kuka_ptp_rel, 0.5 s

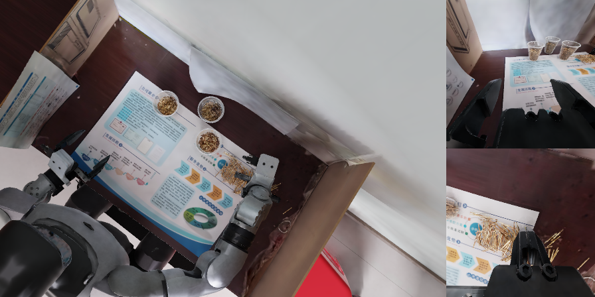R joints -54 -47 37 34 52 62 17, 348 -220 11, 33 18 -93, 31 -95 -7, 1. L joints 52 14 -8 -41 -4 -3 -5, 165 142 76, 94 -14 -30, -15 -99 -1, 81. Camera 288 -172 1187, 5 5 -100, 61 -80 -1

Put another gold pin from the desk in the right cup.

R: PTP_REL {A1 -1.82, A2 -4.73, A3 -0.52, A4 -3.42, A5 1.28, A6 4.05, A7 2.05}
R: GRIP(0.0)
